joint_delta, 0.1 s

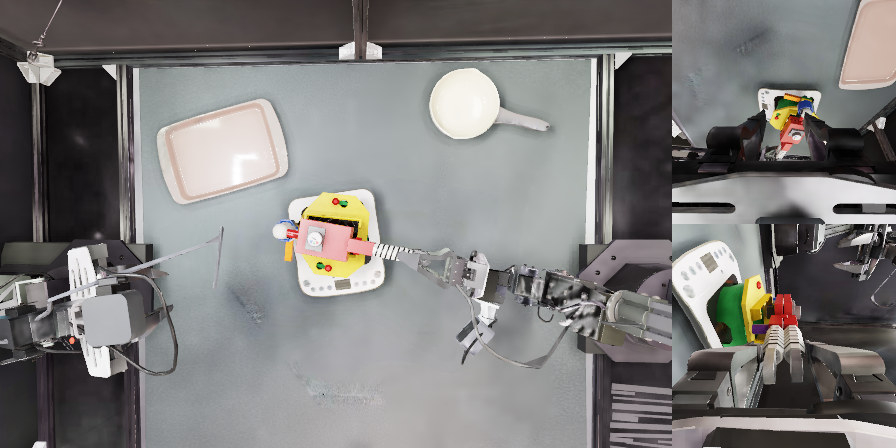R joints -10 10 65 1 -67 -88, 84 -69 136, 18 98 -13, 4 12 99, 39. L joints 9 -50 48 2 59 -3, 44 254 238, 8 -50 -86, 99 17 -1, 36. Camera 149 -1 773, -3 6 -100, 0 -100 -6

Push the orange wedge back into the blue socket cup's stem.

R499493509498501497461 L500500500500500500501
